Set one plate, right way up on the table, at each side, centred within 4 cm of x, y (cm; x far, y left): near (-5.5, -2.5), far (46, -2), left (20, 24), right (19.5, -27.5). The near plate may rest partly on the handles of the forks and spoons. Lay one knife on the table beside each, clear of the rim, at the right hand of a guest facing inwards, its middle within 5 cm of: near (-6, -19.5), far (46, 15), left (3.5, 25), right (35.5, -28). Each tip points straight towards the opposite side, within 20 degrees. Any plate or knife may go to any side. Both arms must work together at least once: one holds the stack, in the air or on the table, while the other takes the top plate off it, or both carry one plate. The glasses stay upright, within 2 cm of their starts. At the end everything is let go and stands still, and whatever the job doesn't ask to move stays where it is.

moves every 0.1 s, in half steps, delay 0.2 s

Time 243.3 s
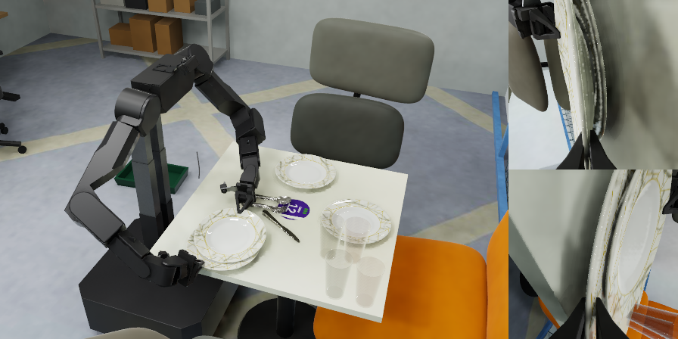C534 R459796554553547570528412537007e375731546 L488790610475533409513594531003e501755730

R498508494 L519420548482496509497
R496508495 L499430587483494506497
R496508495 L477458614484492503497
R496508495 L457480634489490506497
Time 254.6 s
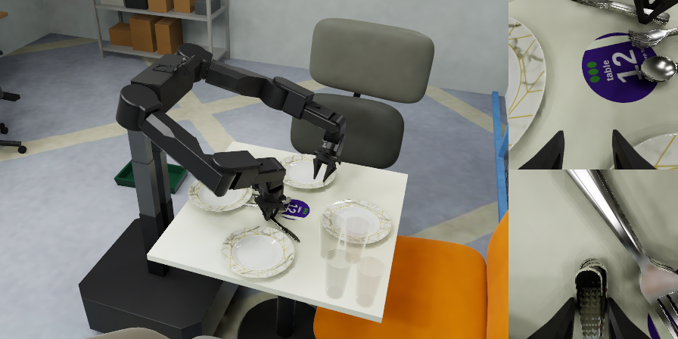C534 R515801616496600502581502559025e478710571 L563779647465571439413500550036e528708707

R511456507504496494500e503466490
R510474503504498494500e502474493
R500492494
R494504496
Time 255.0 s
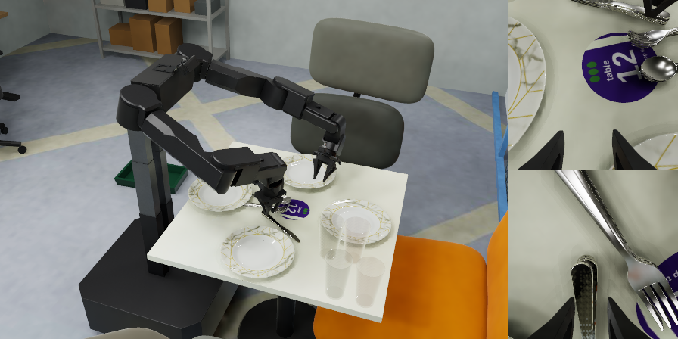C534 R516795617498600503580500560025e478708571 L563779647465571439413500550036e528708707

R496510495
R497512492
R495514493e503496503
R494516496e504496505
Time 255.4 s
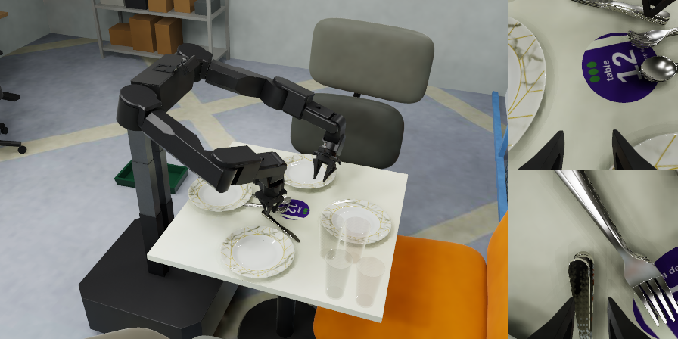C534 R516796617498600504580500560025e478707571 L563779647465571439413500550036e528708707

R497506491
R502498493
R502496495
R502496495
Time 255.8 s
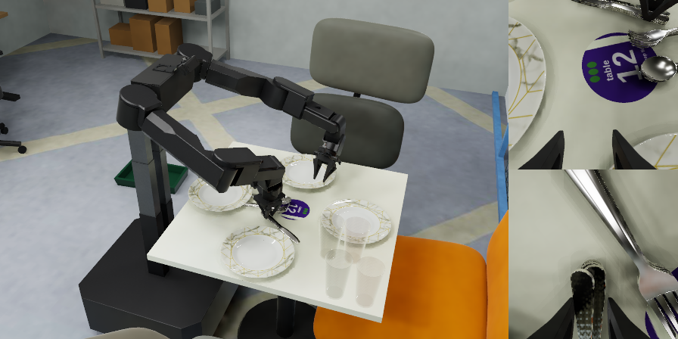C534 R515799616497600503580501560025e479707571 L563779647465571439413500550036e528708707

R502496495
R503494497
R504496499
R504496499
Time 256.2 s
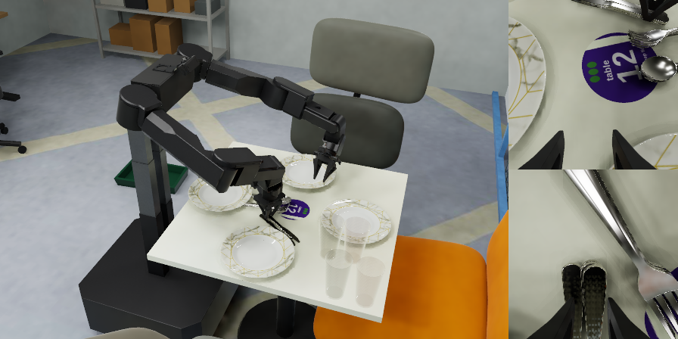C534 R515799617497600503580500560025e479707571 L563779647465571439413500550036e528708707

R504496499
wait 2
R500492500
R500484500
R503478503
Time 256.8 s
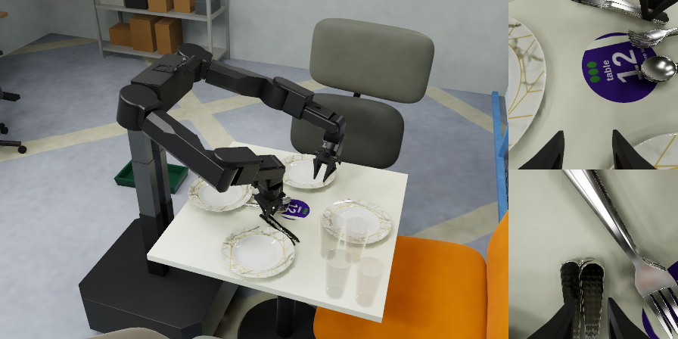C534 R515799617497600504580500560025e479706571 L563779647465571439413500550036e528708707

R501476502
R499482503
R498490505
R496502506
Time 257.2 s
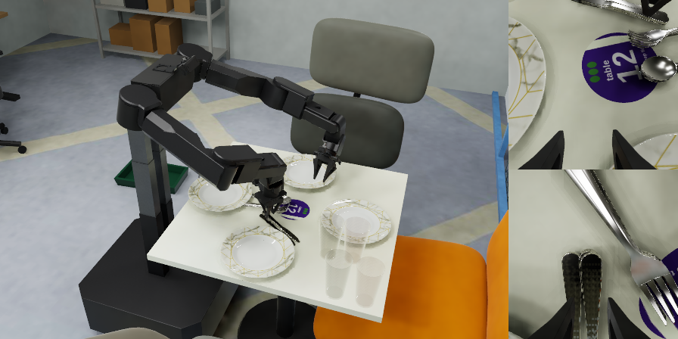C534 R516796616497600503581501559025e479705571 L563779647465571439413500550036e528708707

R496512506
R496518506e505504507
R496522501e505506509
R490518497
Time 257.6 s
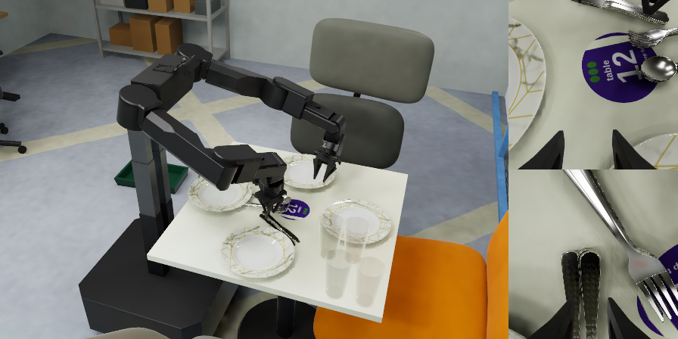C534 R516796617498600505581499559025e479704571 L563779647465571439413500550036e528708707

R497510497
R497506499
R497506499
R496506501
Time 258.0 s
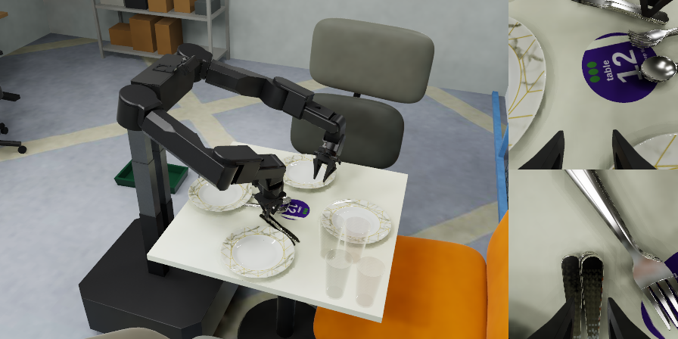C534 R516797616498600504581500559025e479704571 L563779647465571439413500550036e528708707

R498506501
R496506501
R496504501
R497502503
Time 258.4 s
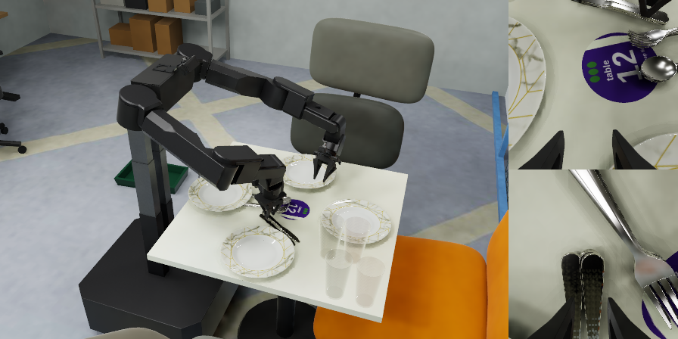C534 R516798615498600503581500559025e479705571 L563779647465571439413500550036e528708707

hold
hold
R499500503500498500475
R499500503500498500475
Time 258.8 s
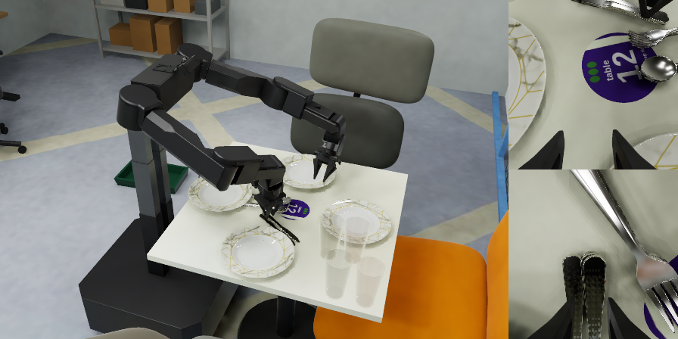C534 R515798616497600503581500559025e479705571 L563779647465571439413500550036e528708707

R499500503500500500489
hold
hold
hold
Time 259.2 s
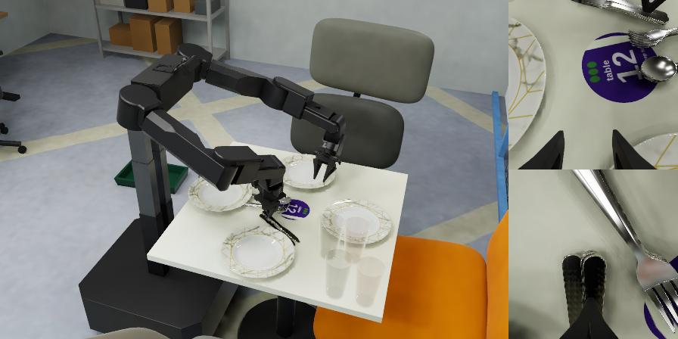C534 R515798615498600503580500560000e479705571 L563779647465571439413500550036e528708707

hold
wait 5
R500500500500500500529
R500500500500500500529
R500500500500500500523
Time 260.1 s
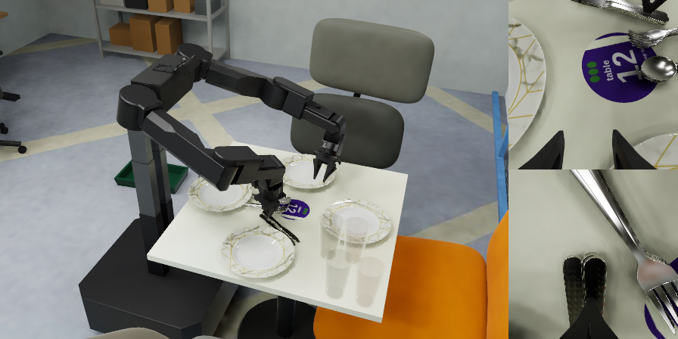C534 R515798616497600503580500559007e479705571 L563779647465571439413500550036e528708707

R502500499500500500505
hold
hold
hold
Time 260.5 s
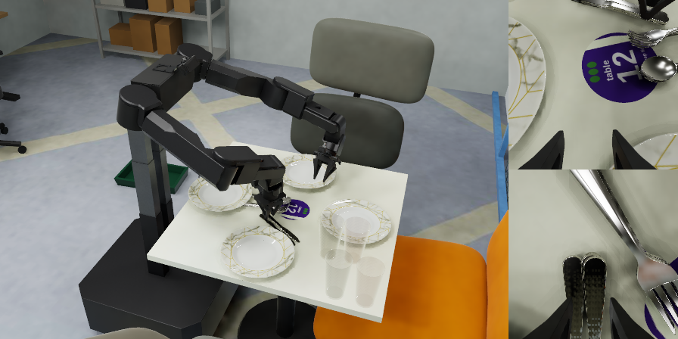C534 R515798616497600503580500560029e479705571 L563779647465571439413500550036e528708707

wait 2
R501502502
R501504502
R501508502497500499500
R503508501
R503506501
R503502497
R502502495
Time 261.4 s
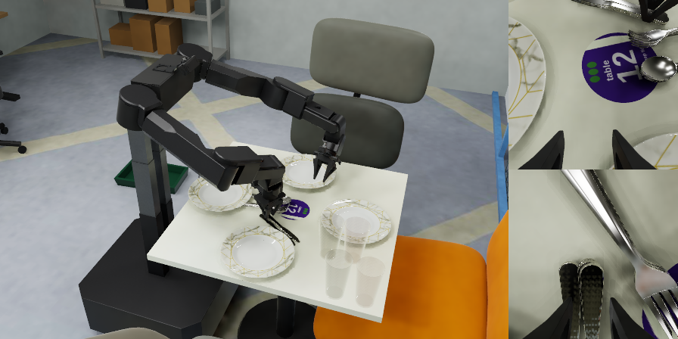C534 R515799617498600503580500560029e479706572 L563779647465571439413500550036e528708707

R502502495
R501502496
hold
hold
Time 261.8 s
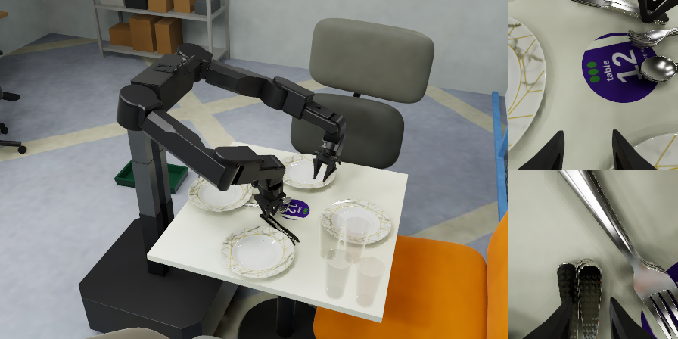C534 R516799617498600502580500560029e480706572 L563779647465571439413500550036e528708707

R501500497500500500472
R501500497500500500472
R501500497497500499485
R501500497497500499490
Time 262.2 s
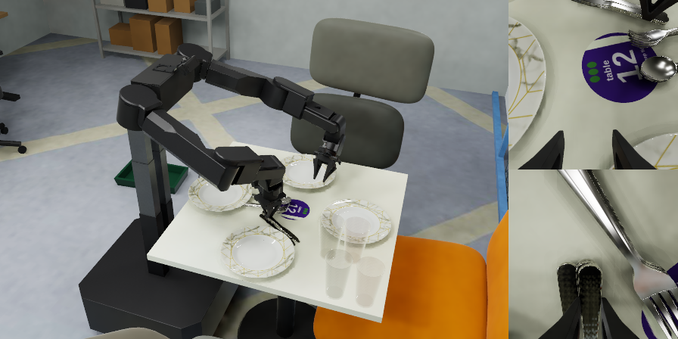C534 R515799617498600503580500560012e480706572 L563779647465571439413500550036e528708707

R498500501501500502490
R499500503501500502490
hold
hold
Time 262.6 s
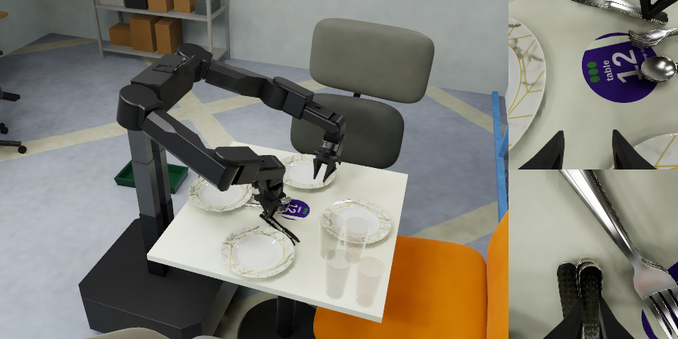C534 R516799617498600502580500560012e480706572 L563779647465571439413500550036e528708707

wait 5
R498486501
R498472501
R507450502501490497490
R516430503502482495490
R534438501499462492490
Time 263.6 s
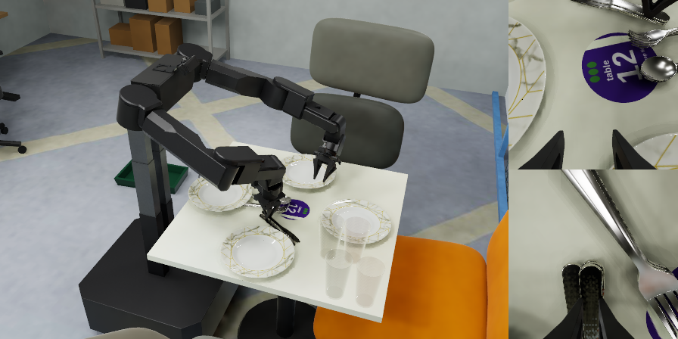C534 R514798617495600502580503560012e480703573 L563779647465571439413500550036e528708707

R537460502501446496490
R527482505497440499490
R526488512497436497490
R525488504497440499490
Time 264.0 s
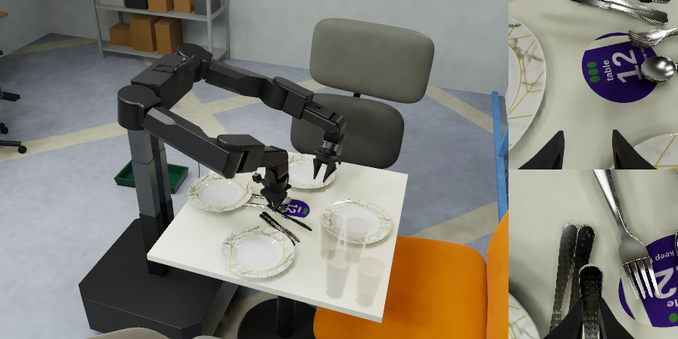C534 R522790616498600503557499582011e484693577 L563779647465571439413500550036e528708707

R527490497496442499490
R531490493495442498490e507490513
R538490495497444497490e501502504
R539490501504450499490
